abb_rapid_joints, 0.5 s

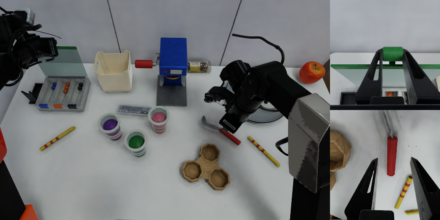R joints 21 126 -110 71 2 -30, 353 -191 61, 4 5 -100, 78 -63 0, 39. L joints 6 123 -104 10 -6 3, 573 388 185, 86 1 -50, 1 -100 0, 24. Camera 56 0 656, 50 2 -86, 3 -100 0
T_ROB_R: MoveAbsJ [20.5,125.7,-110.2,71.1,2.4,-30.2], vmax, fine, tool0;
T_ROB_R: g_MoveTo 39.5;
T_ROB_L: MoveAbsJ [6.4,122.9,-104.2,9.9,-5.7,2.9], vmax, fine, tool0;
T_ROB_L: g_MoveTo 23.9;

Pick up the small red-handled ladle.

T_ROB_R: MoveAbsJ [20.5,125.6,-110.3,71.1,2.3,-30.2], vmax, fine, tool0;
T_ROB_R: g_MoveTo 39.4;
T_ROB_L: MoveAbsJ [6.3,123.2,-104.5,9.9,-5.7,2.9], vmax, fine, tool0;
T_ROB_L: g_MoveTo 44.7;
